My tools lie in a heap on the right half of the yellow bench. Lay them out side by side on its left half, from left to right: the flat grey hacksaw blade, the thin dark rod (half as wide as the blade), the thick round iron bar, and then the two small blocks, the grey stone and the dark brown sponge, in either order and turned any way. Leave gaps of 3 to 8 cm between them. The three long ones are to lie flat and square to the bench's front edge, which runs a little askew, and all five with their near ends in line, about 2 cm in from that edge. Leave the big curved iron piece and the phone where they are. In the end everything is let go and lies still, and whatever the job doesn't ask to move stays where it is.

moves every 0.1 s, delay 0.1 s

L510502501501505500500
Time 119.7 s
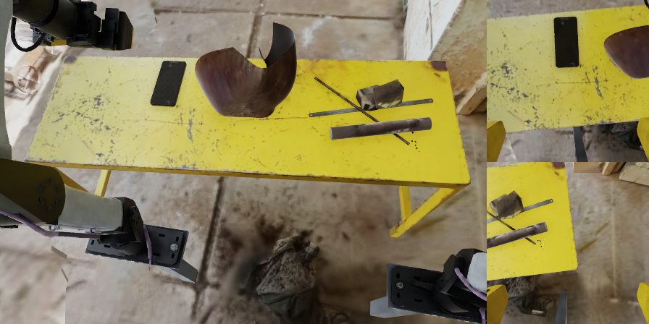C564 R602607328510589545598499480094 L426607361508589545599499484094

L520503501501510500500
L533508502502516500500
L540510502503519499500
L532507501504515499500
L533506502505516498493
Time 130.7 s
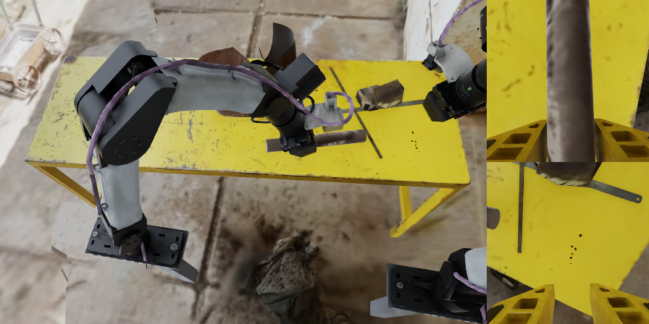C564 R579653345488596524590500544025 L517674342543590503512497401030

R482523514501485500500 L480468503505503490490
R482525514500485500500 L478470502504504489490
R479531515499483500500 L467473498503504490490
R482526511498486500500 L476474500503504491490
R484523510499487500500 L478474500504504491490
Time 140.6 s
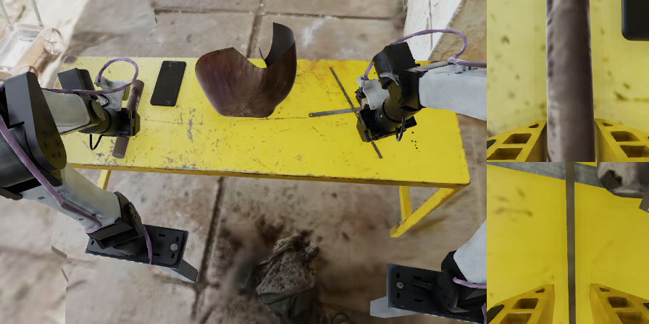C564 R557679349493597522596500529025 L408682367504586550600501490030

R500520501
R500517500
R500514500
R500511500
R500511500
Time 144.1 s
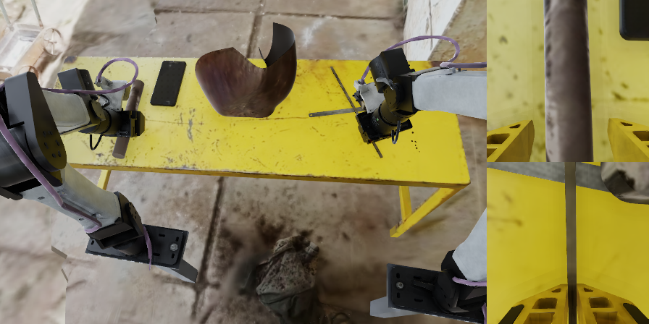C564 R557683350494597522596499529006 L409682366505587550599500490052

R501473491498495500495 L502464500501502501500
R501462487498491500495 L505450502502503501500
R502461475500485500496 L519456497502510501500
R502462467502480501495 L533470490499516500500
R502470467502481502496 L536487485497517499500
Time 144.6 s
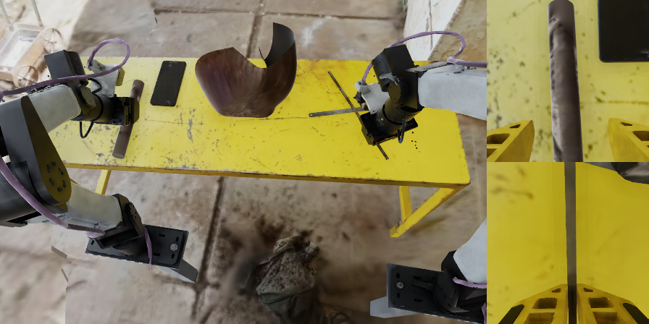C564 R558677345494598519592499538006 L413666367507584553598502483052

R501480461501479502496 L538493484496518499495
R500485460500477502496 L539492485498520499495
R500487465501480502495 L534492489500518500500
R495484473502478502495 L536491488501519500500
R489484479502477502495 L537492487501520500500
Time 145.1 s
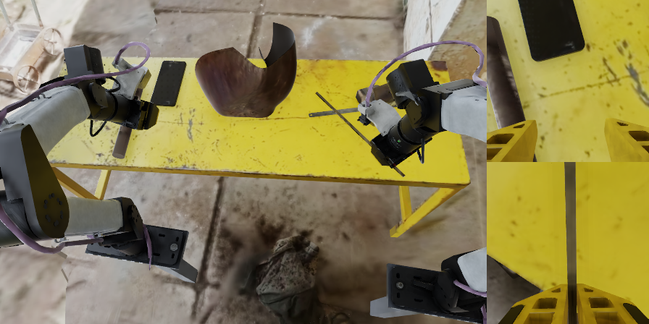C564 R559674331490598516581499559006 L428664362520586547592501460048

R489486484502480502495 L532494488500517499500
R484486488501478503495 L533494486500518499492
R480486493501476503495 L535494485499521499492
R482486496501480503495 L528494488500517500500
R476484505502479503496 L530490488501519499495
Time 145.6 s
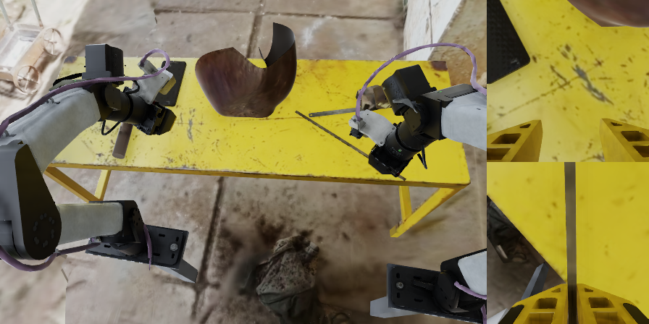C564 R553672327486598512562499579006 L442663356532586539577500436039

R472484511502477503495 L532486488502521499495
R465483515501473503495 L538483487502525499493
R461482515501471504496 L543482486502527499495
R458481514500472504496 L540484487502526499495
R456481511500473503496 L538487486501525499500
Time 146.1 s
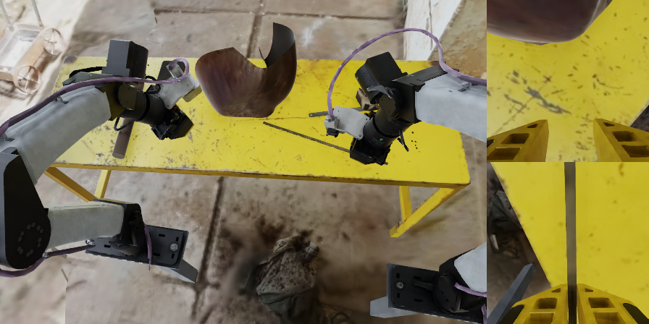C564 R542670333483598508537499593006 L456659351542586529556501417030

R464482506499479503495 L528492490500519500500
R469483503499481503495 L531493489499520500500
R474483501499482503495 L535493489499522500500
R481485499499486502495 L542492487500525499500
R488487497499491503495 L542493488500525499500
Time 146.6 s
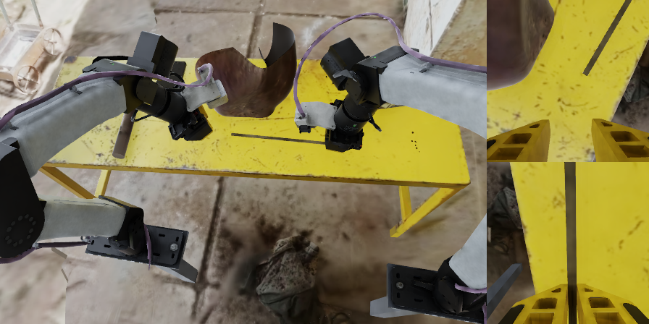C564 R529668338481598505514498599006 L469657346548586515530501405029

R495488495499495503495 L529494491500518499500
R497488496498497503495 L526495493500516499500
R497488497499498503495 L523495493500515499500
R497488498499498503495 L524495494500515499500
R497490498499499503495 L522496494500514499500
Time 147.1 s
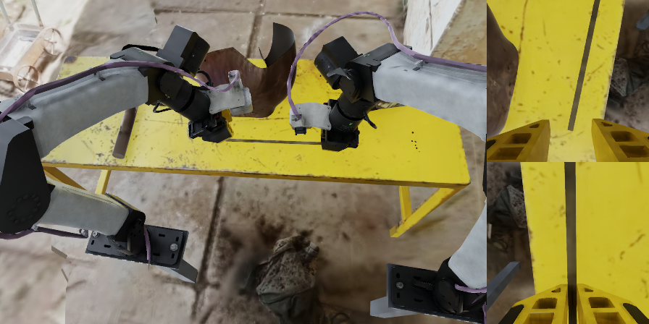C564 R529667337480598503511499599006 L480656342550587505508501400029

R498491499 L514496496500509499500
R499494500 L512497496499507499500
R500495500 L511497497499507499500
R500496501 L512497497499507499500
R500496501 L512497497499507499500
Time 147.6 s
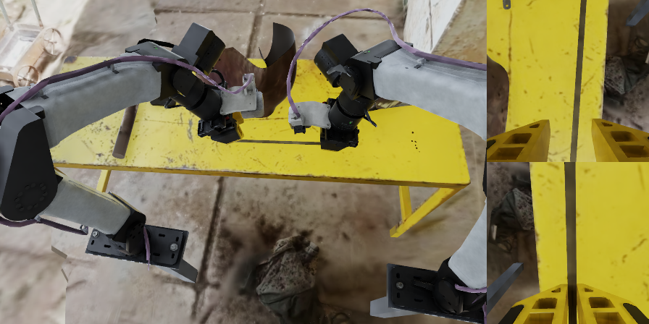C564 R528666336479598501510501600006 L485656341550587500498501400029

R500496501 L512496496499507499500
R500497501 L512496496499507499500
R500498501 L510497497499506499500
L507498498499504499500
L504498498
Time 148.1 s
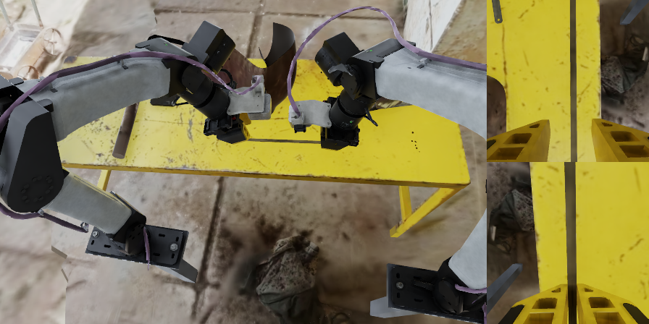C564 R528665336478598502510500600006 L488655340549587497492501400029

L503497498
L503497499
L504497499
L503498499
L502499499
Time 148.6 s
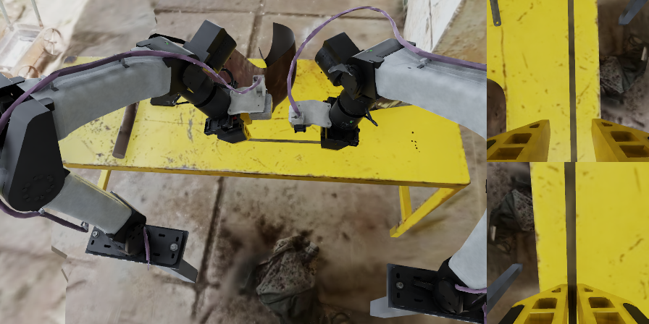C564 R528665336478598502510500600006 L488655340550586496490501400029

hold
hold
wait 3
L501508500
L502515500
L503520499
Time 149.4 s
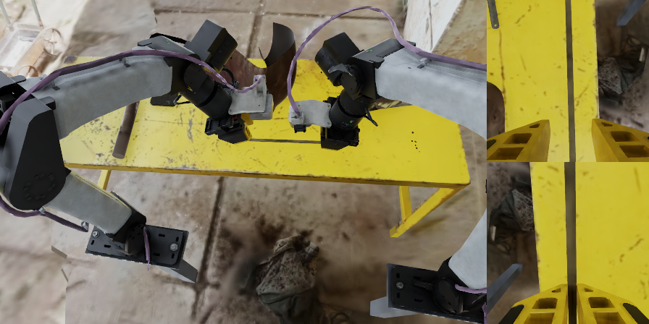C564 R528665336478598502510500600006 L489655340550586495490500401029

L502522498
L502519499
L502515500
L502514500
L501515499
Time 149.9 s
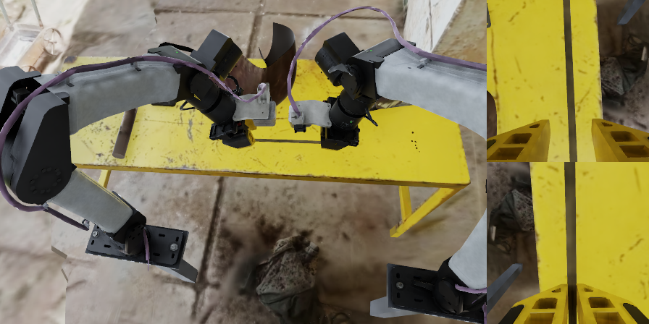C564 R528665336478598502510500600006 L490660340551586495488501401029

L501516499
L500515499
L499512500
L498509499
L498507499
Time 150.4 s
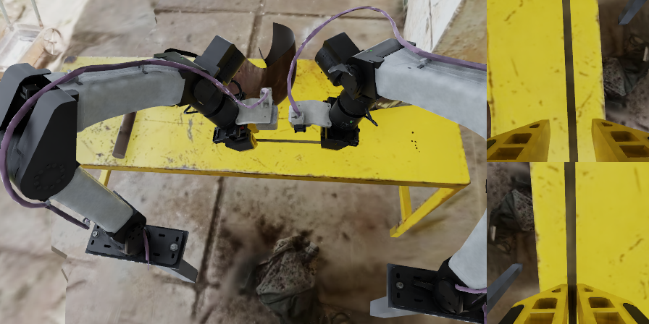C564 R528665336478598502510500600006 L491663340551586495488501401029

L497507498
L497507498
L496507498
L497506498
L498503500
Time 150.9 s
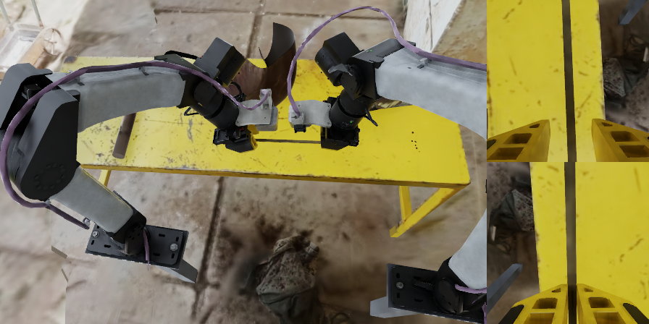C564 R528665336478598502510500600006 L491665339551586494489500401029

L499501501
hold
hold
hold
hold
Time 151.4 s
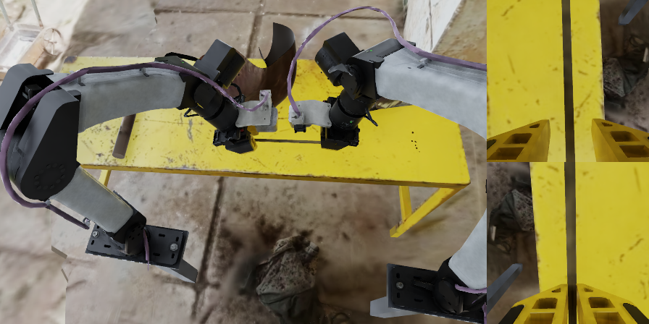C564 R528665336478598502510500600006 L491665339551586495490500401029

hold
L500500500500500500471
L500500500500500500471
L500500500500500500489
hold
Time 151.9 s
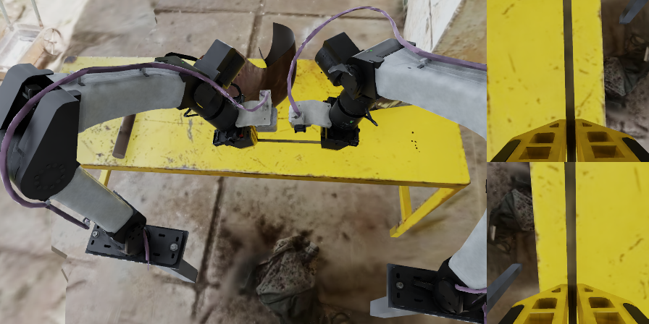C564 R528665336478598502509500600006 L491665339550586495490500400006

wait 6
R500500500500500500521
R500500500500500500521
R500500500500500500516
hold
hold
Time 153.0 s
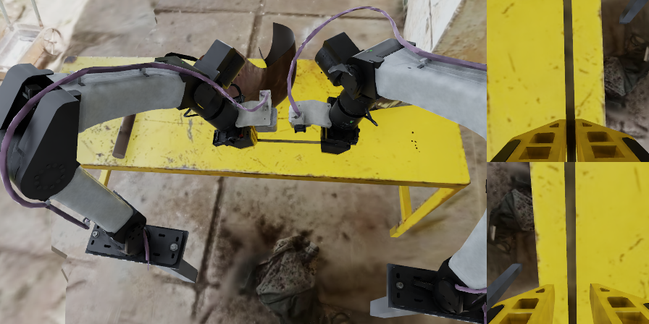C564 R528665336479598501509501600025 L491665339550586495490500400006

hold
R500491500
R501482500
R505475506501505502505 L489498502500496500496
R509469512503510505505 L478496504500491500496
R515472517504517507508 L465496506500486500496
R518476519504521509506 L457494510501482499496
R510482515503516509500 L467495509501485499496
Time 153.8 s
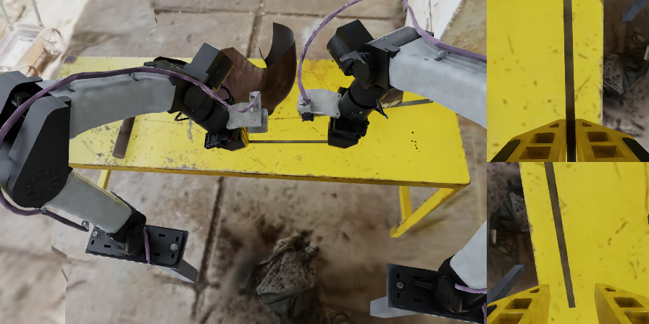C564 R534658339477597506523499597035 L482665340550587500500500400006

R510488514503517510506 L468497505500487500496
R511492516503518511506 L467498504500489500496
R514493519505522512510 L461498502500489500496
R515491523507524512507 L461497501500491499496
R513490524509524513513 L465496498500495499496
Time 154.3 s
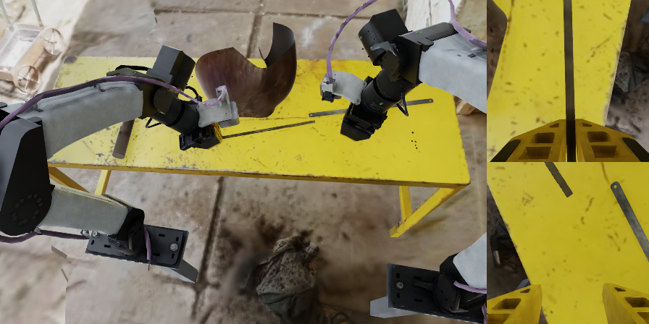C564 R542658344472595514547501588047 L468665342549587509518501402006

R511490525511524513509 L467497495500497499496
R512491526512524513516 L470497493
R513491526513524512511 L472496491
R514491528514524512517 L474496491499502497496
R514490528515525511512 L475496490499502497496
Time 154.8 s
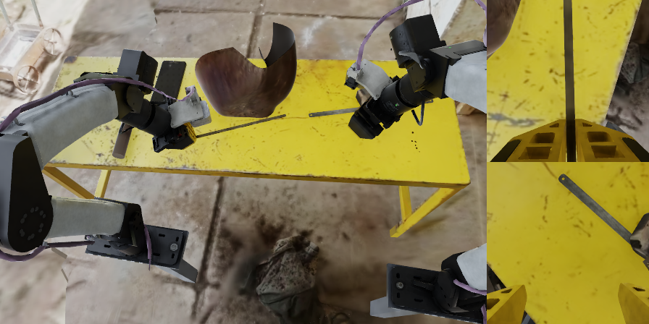C564 R550659349470590531572500569072 L454665343546588513524502403006

R516490529516525510514 L476496489499503497496
R517489530516526509508 L477495488499503497496
R520489532517526507509 L478495488499504496496
R521488532518526506506 L479494489500504496496
R523487532519527505505 L480493490500504496496
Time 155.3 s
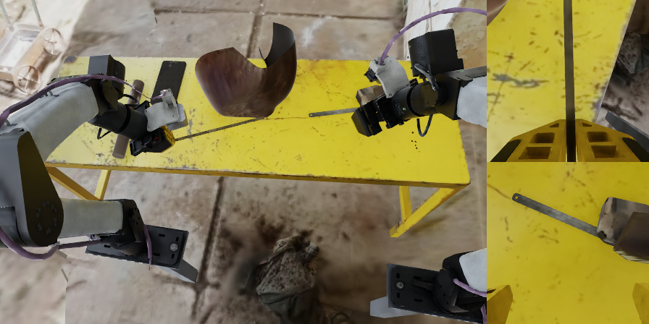C564 R558662354477584550591500542091 L441665341546588513525501403006

R524486532519527505500 L480492491500505496496
R525484533520528504500 L480491492500505496496
R525483534520528503500 L479491493500505496496
R523483531519525503500 L479491493500505496496
R522484529518523502500 L479491493500504496496
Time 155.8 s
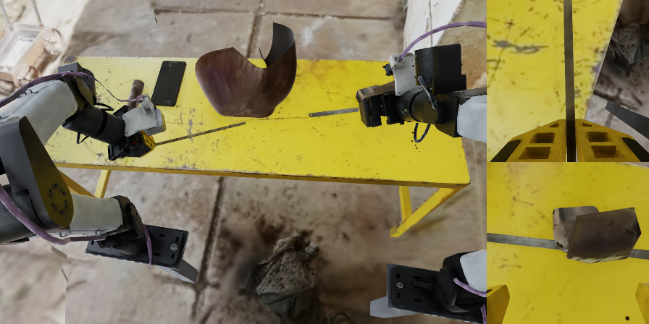C564 R565663360491576564599499515092 L431665339546588512523501403006

R516487523514516501500 L478491493500503496496
R511489518511511501500 L477491493500503496496
R506491514508507501500 L475492493500501496496
R504493511506504500500 L473493493499500496496
R503494510505503500500 L471493494499498497496
